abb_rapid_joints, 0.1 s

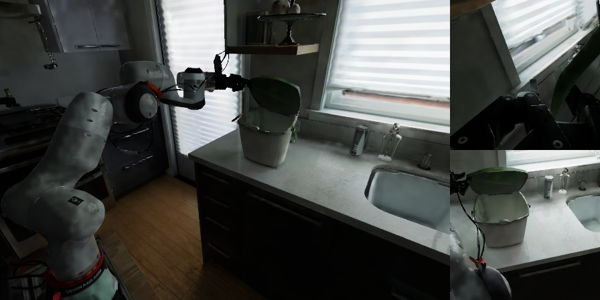R joints 27 41 -8 -58 -87 124 -61, 880 165 365, 80 -59 -7, -58 -74 -34, 35. Camera 23 -579 557, 61 66 -45, 73 -69 -2
MoveAbsJ [27.0,41.5,-7.9,-58.2,-86.7,123.5,-61.2], vmax, fine, tool0;
g_MoveTo 34.7;

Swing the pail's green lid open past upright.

MoveAbsJ [24.8,39.2,-9.1,-61.2,-93.1,135.6,-68.1], vmax, fine, tool0;
g_MoveTo 34.4;
